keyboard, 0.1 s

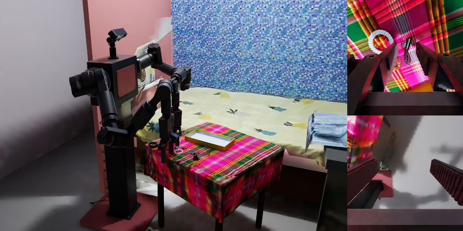R -29 710 1335, 2 100 0, -35 0 -94, 86. L 12 805 1724, 0 100 0, -41 0 91, 35. Camera 847, 0 34 94, 100 0 0

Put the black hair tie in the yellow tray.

L> f1
